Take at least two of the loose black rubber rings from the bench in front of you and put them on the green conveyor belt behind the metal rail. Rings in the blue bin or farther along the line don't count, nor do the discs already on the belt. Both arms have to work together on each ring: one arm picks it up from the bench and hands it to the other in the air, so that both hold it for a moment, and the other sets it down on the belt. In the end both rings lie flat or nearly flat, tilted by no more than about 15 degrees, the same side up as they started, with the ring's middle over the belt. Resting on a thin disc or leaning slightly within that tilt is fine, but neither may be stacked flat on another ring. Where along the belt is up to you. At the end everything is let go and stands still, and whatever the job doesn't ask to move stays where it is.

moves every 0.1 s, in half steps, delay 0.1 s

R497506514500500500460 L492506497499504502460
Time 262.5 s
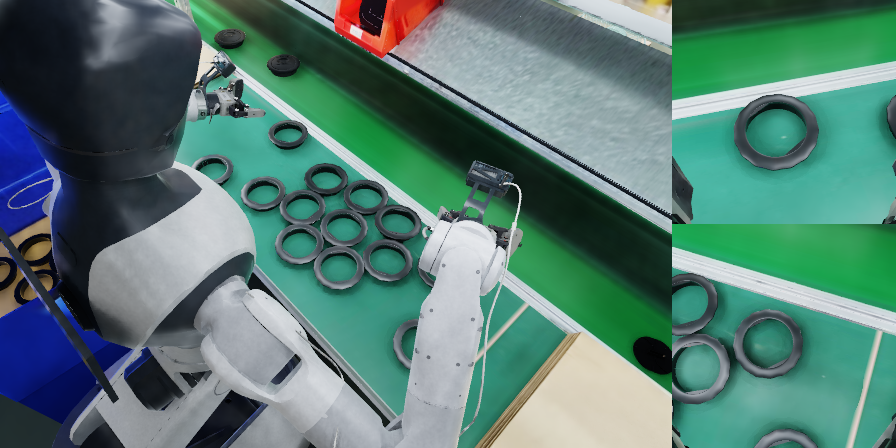C553 R570667380538559571587502452127e529677276 L449686499583526549551497414126e348702415

R495514526499498502460 L487512494499506504460
R487530557499496504460e518460504 L467528491494512511460
R482542583500496506460e528480535 L455540484490520516460
R479558598496496507463 L434554484489526520463
R471558617499494508477 L425562478488532523478
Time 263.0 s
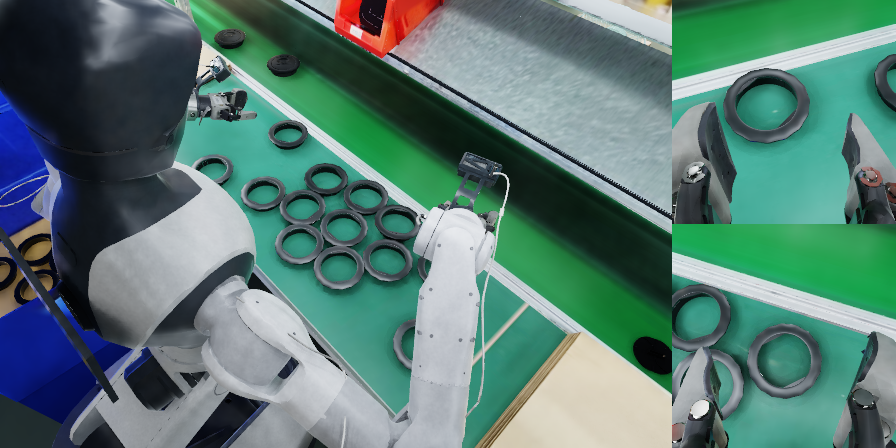C553 R568673392536560571588504453063e532675281 L444692495587534536539497408062e342698415

R466558624501492509491 L416570480486532527493
R469560622501492509500 L416568480486532527500
R471560621499494508500e509524598 L417570478485532525500
R472560619499494508500e505516597 L417568478485532525500
R472560619499494508500 L429560480488528523500e466432531
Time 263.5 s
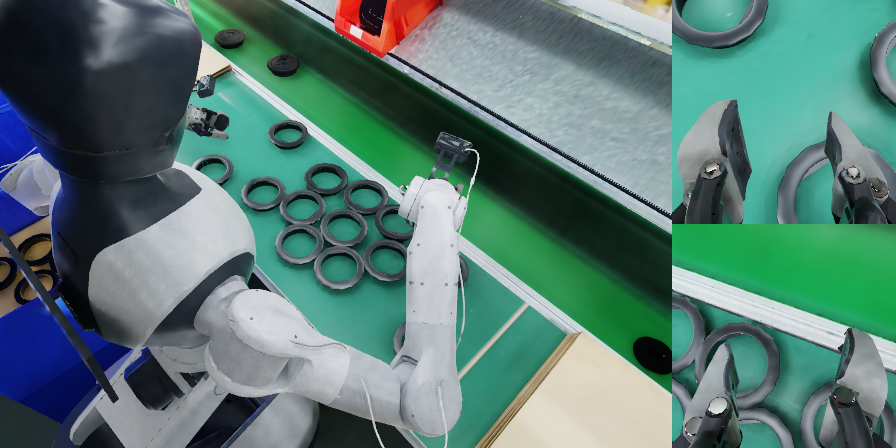C553 R561687422529561574590510457047e536685307 L425708488584554503510491401047e331683419

R472562617499494508500 L440550484491524520500e452370549
R473558609497494508500 L460536486494516513500
R476554600497494508500 L467536486493512514500
R484536571499496504500 L480520491495504509500
R491526544 L489510496
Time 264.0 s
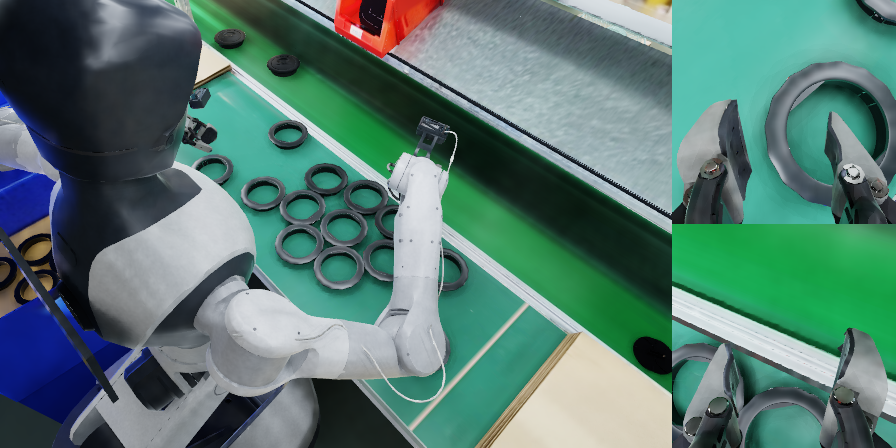C553 R555700449521563575591515462047e534688328 L414716484577563487496485401047e323660428

R497512520 L496504499
R497506508
Le501490504
Le501490504
hold
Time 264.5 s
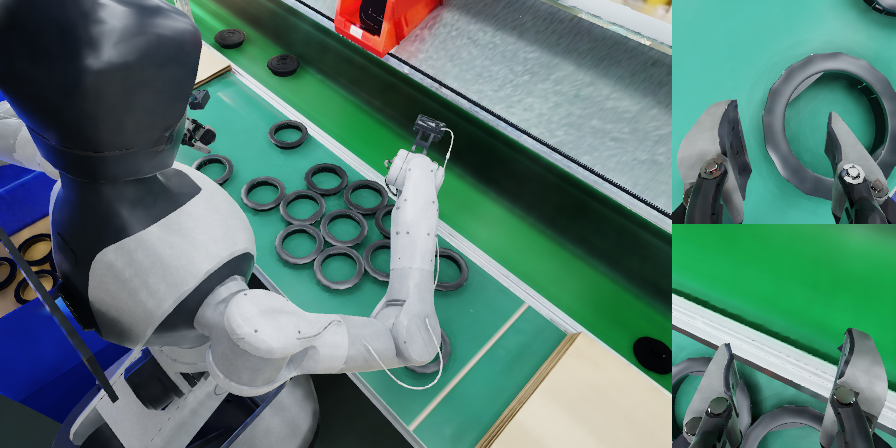C553 R555702453521563574591515462047e532689332 L413717484576563487496484401047e323657429

hold
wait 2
L506510502
L511524504
L509538503
L506544502
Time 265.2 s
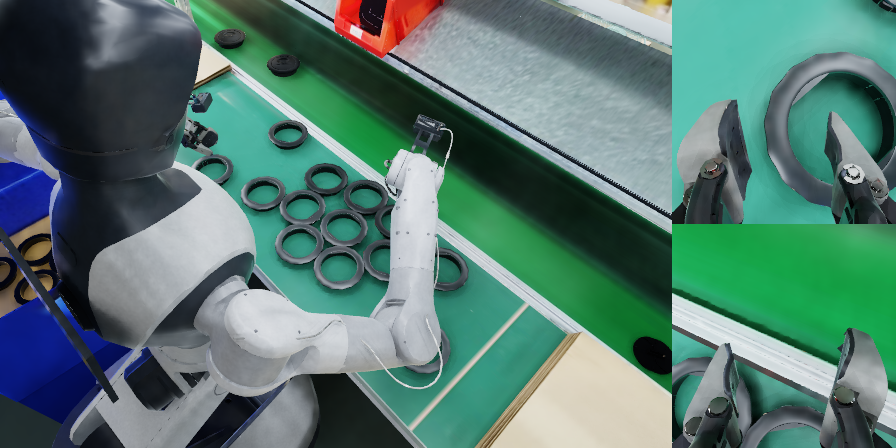C553 R555703453521563574591515462047e532689332 L415720485576564487496485401047e324656431

L502538501e507484522
L500528500e507476522
L495522496
L494518498
L498510499500500500460
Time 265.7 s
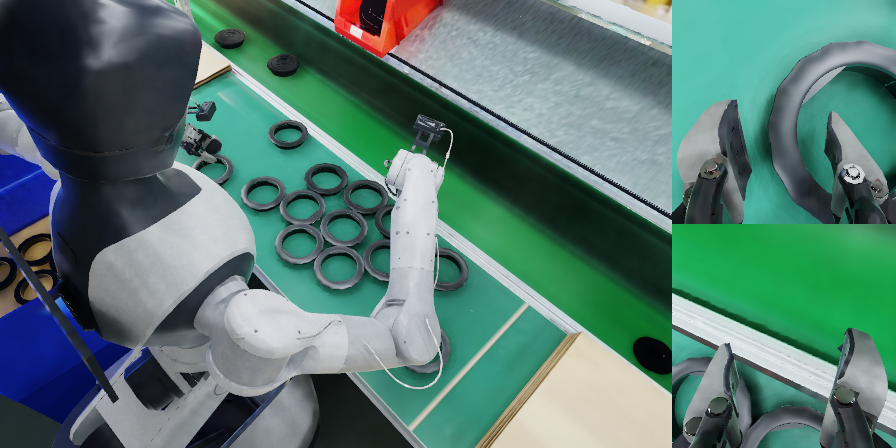C553 R555703453521563574591515462047e532689332 L415727485576564487496485401047e325654435

L499504502500500500460e502490507
L499500502500500500466e502490507
L497502501500500500483
L497502501500500500483
L497502501498500499483
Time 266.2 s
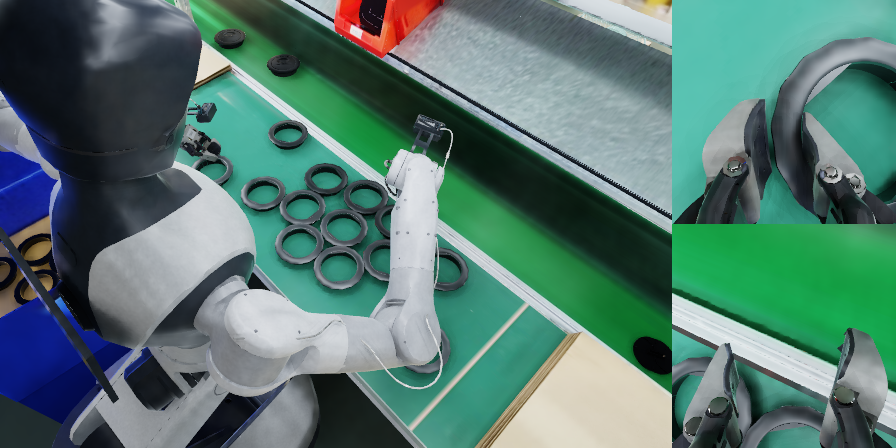C553 R555703453521563574591515462047e532689332 L416728485576563487495485401018e326653436

hold
hold
hold
hold
L498486499
L500474500
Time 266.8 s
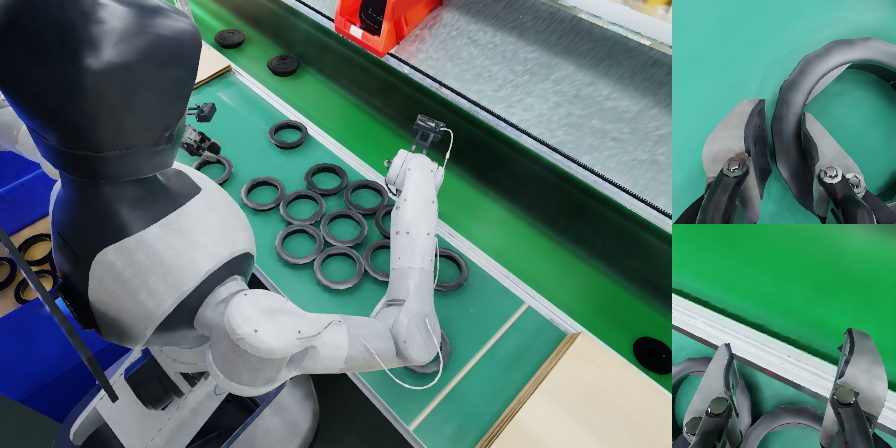C553 R555703453521563574591515462047e532689332 L415728485576563486495484401018e326653436

L507440498
L511416498
L544424496
L570444492
L601472482502500501490
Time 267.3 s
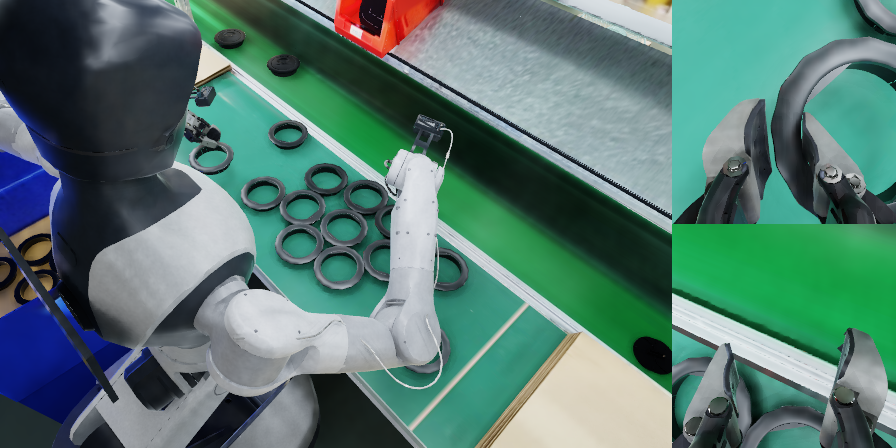C553 R555703453521563574591515462047e532689332 L420714485576563487497484401018e325650435

L621490480502498501490
L628498472498496499490
L628498472498494499490
L625500473500494500490
L627500474500494500490
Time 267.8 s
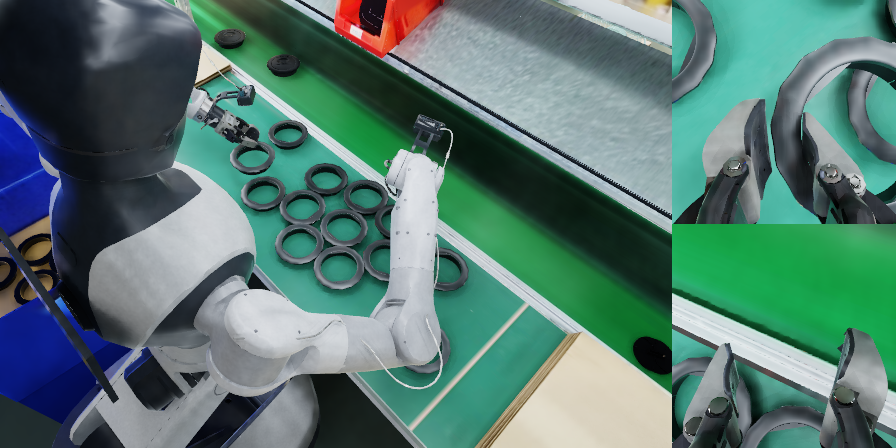C553 R555703453521563574591515462047e532689332 L450711482577563493504485401018e338641451

L625504473500494500490
L624506473499494502490
L624504477499492502490e636450549
L628500478500492500490e640456535
L625502480502492501490
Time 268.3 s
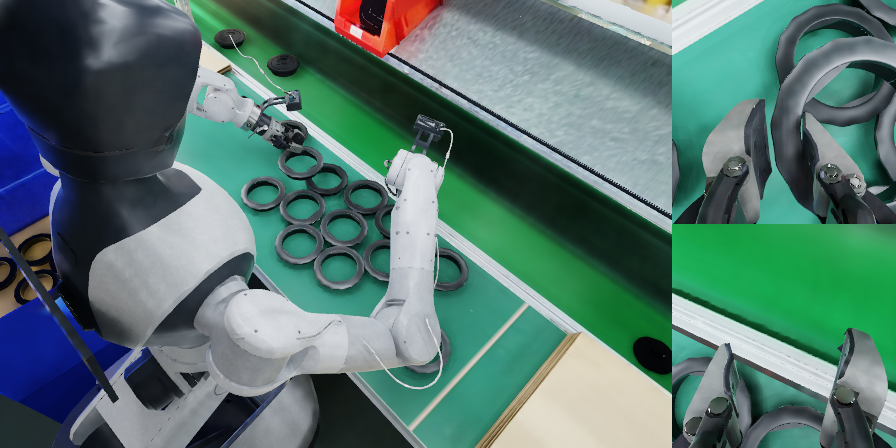C553 R555703453521563574591515462047e532689332 L481712477577563500513484402018e367630466

L627502482503492499490
L628500478501492498490
L630498479500490500490e633494488
L630498479500490500490e632494478
L629498481503492499490
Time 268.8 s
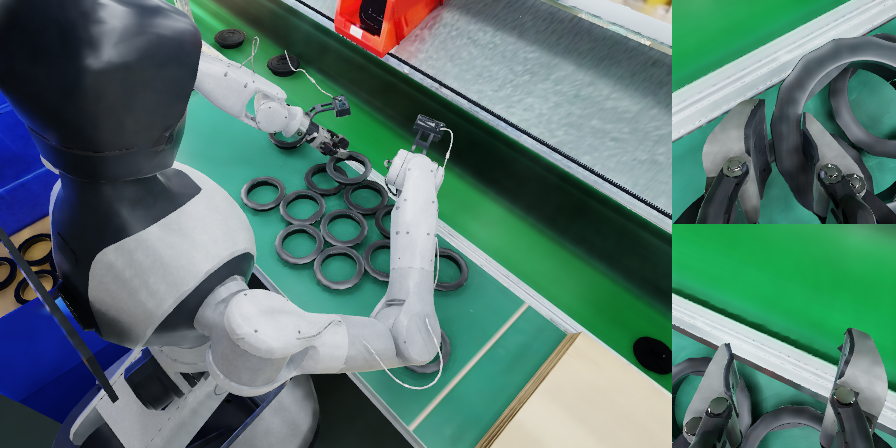C553 R555703453521563574591515462047e532689332 L513713473576564507523484404018e399627467

L617498485501492498490
L607500484499492497490
L575498490499494497490e576500463
L549498492e557488464
L520496503
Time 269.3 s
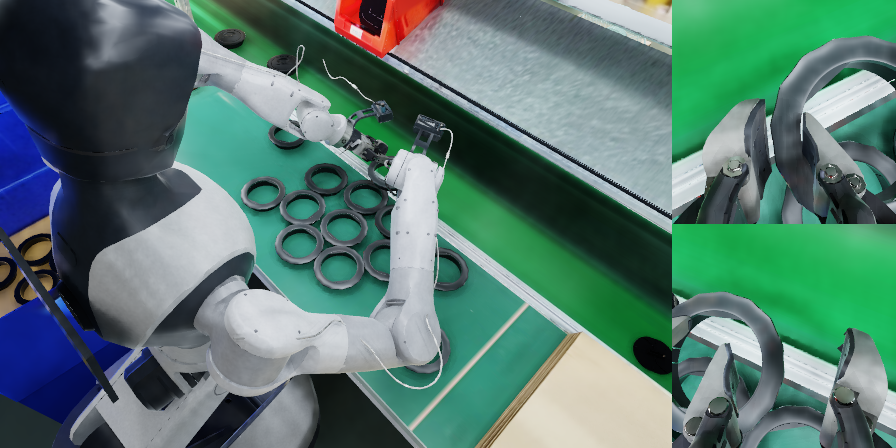C553 R555703453521563574591515462047e532689332 L537713470576564512529483406018e422630460

L507496504
hold
hold
L503498499
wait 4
R495510502
R490522505499500502500
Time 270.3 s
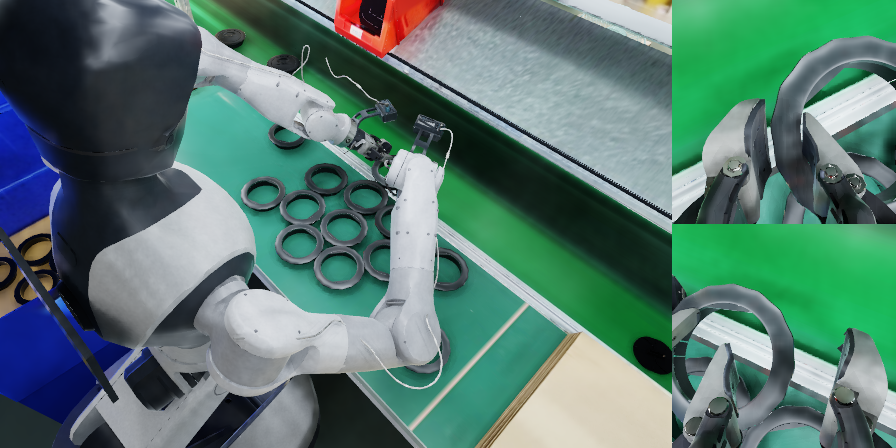C553 R555702453521563575591515462047e532689332 L539712470576563513529484406018e425629458

R488538504
R493544502496500501500
R496540499
R496528499
R498520499
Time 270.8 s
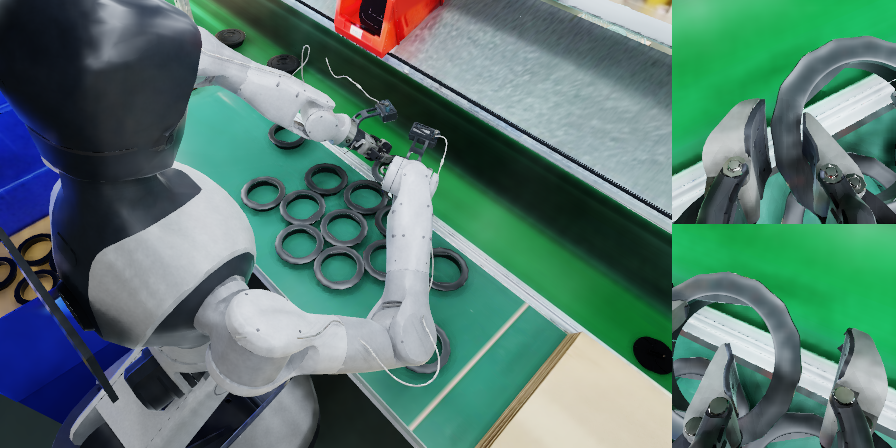C553 R553710454521564574591514462047e531691332 L539712470576563513529484406018e425629458

R501516498
R501510498500500500460
R499506497500500500460
R501504498499500502466
R498502499499500502481
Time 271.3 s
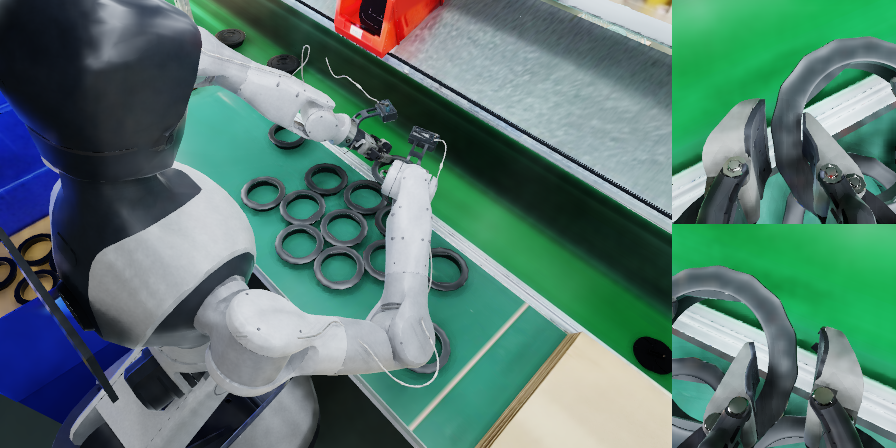C553 R553712454521564574591514461020e530692332 L539712470576563513529484406018e425629458

R498502499499500502481
R498502499500500500481
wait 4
L500498500500498500529
L500498500500498500529
L500498500500500500524
L499502502502500501506
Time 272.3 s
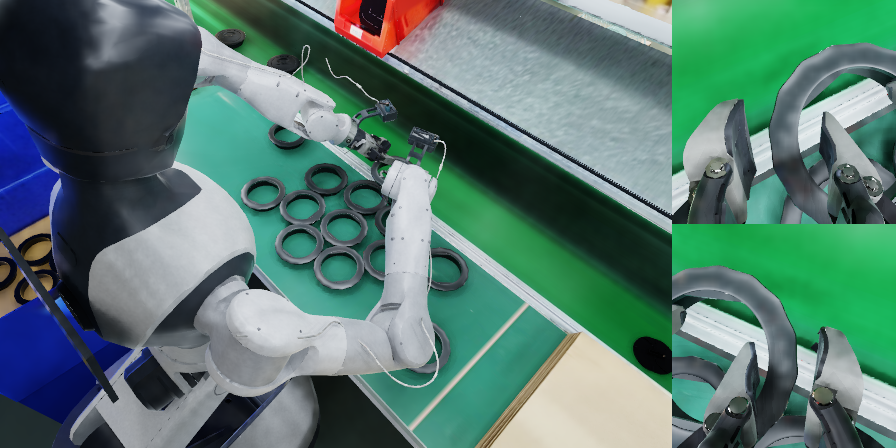C553 R553713454521565574591515461020e530692332 L539712470576563513529484406043e425629458

hold
hold
hold
L497488501
L497474503
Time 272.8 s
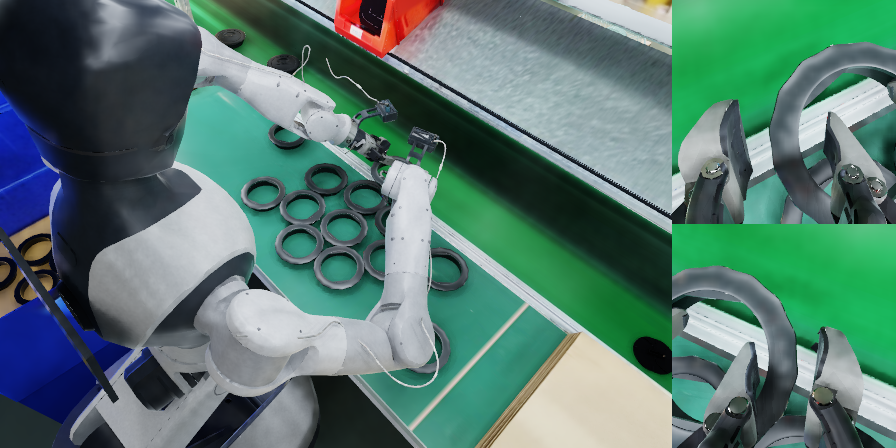C553 R553713454521565574591515462020e530692332 L539712470576563513529484406046e424628458

R514500496 L485456514
R529500491 L473446524e472450501
R572504474500506500490 L444464546e454454510
R603504464502512501490 L419490563
R630506454502520501490 L398508577499500502500
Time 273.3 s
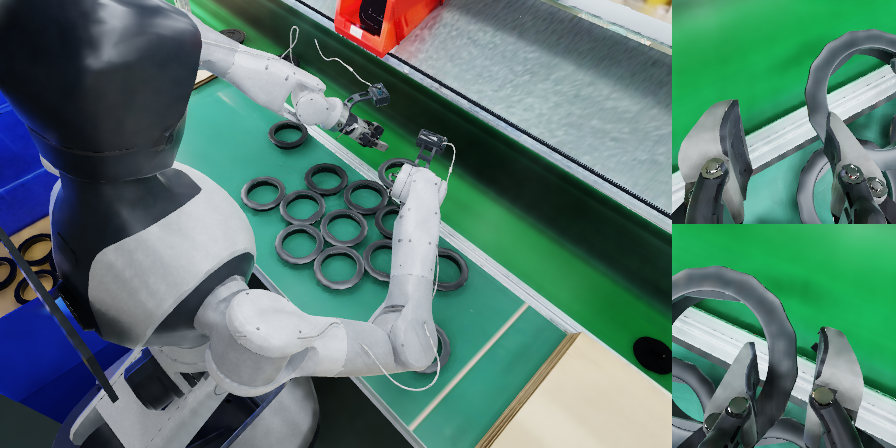C553 R561713451521564574591515461020e531691330 L531703476577563513528485405046e417620459

R633508451502524501490 L396508574499504502500
R638508448500524500490 L397508579500504500500
R638508450499524502490 L397512579500506500500
R631514452501522503490 L397520579497506501500
R621524455502520501490 L396526581499504502500
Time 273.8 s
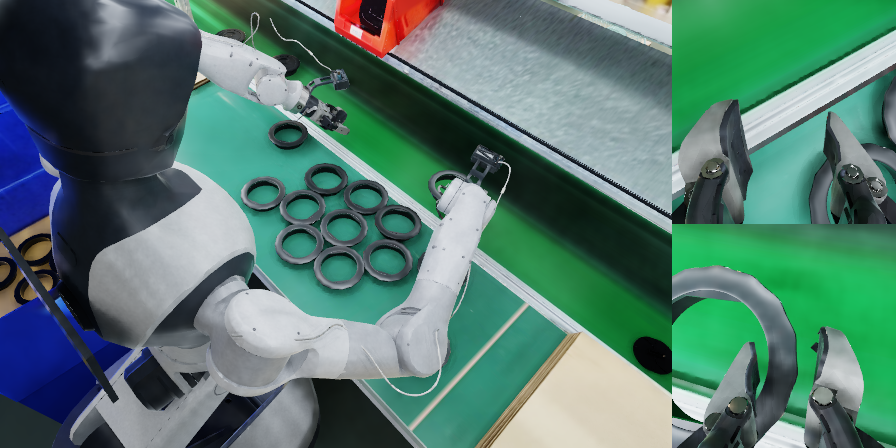C553 R593715440534564569583515446020e534688328 L506705494577563508523484404046e399619465

R581556468502512501490 L396530583500504500500
R546580482499506502490 L396532581500506500500
R516582491 L396534583499504502500
R504568493 L396532583499504502500
R499546497 L404530575500504500500
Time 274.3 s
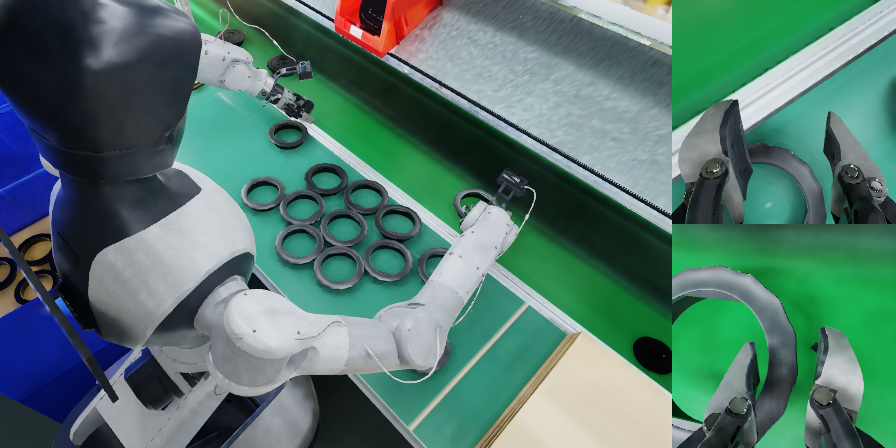C553 R608729434539563567579516440020e534687331 L482712512577563502515484402046e387625468

R499534497 L413528569502502501500
R501522498 L437522548501502503500
R501516498 L457516534
R498510499 L482508515
R498506499 L492506506
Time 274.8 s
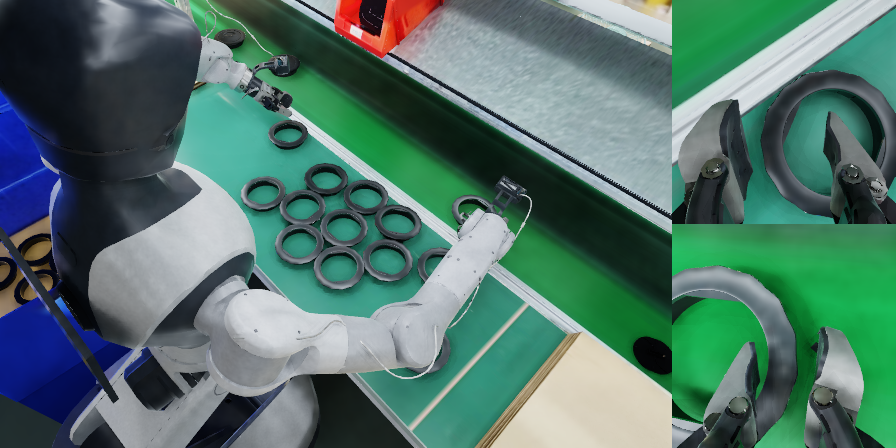C553 R608734434539564567578516440020e533688332 L466716525577564500513485402046e383631469

R498506499 L497502501
R500504500 L497502501
R500504500 L497502501
L497502501
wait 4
R500500500500500500528 L496514499
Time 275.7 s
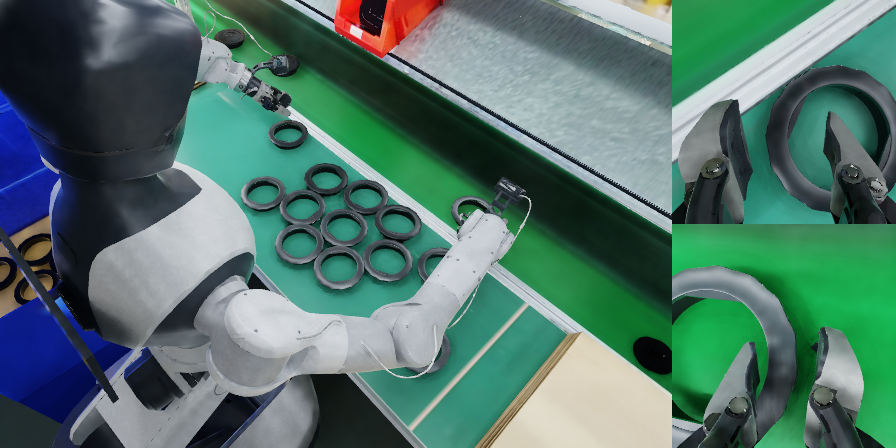C553 R608735434539564567578516440020e532689332 L466716525577564500513485402046e383631469

R500502500500500500528 L492528497
R500502500500500500523 L492542497
R500502500500500500506 L496548499
L501540498
L501530498e527512501
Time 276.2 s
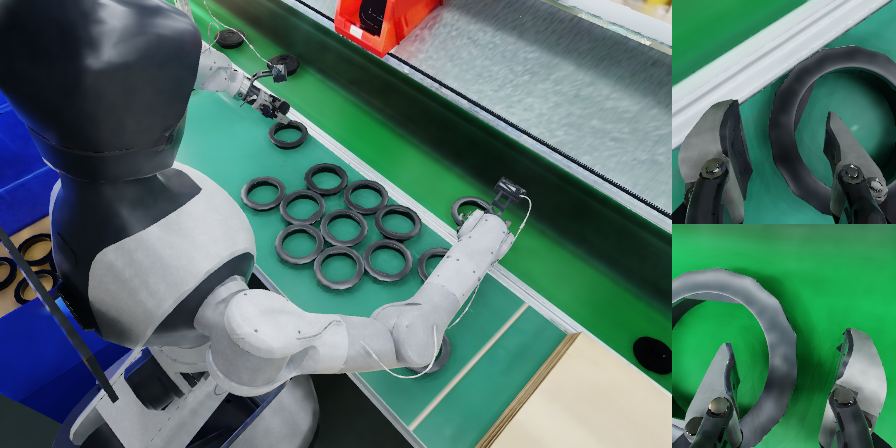C553 R608735434539564567578516440046e532689332 L464724525577564500513484402046e385635470

L503516499e527504501
L499516497
L500506500500500500460
L503502499500500500460
L503500499500500500467
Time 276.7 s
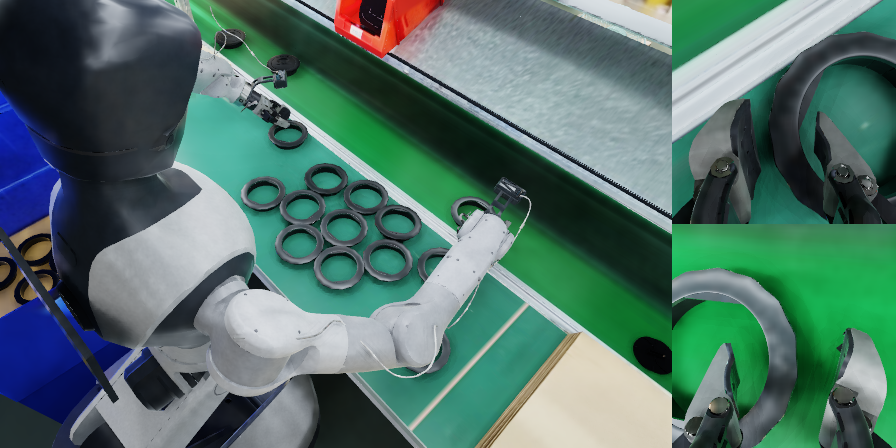C553 R608735434539564567578516440046e532689332 L464728524577564500513485402027e388637470

L503500499500502500481
L503500499500502500481
L503500499501500498481
hold
hold
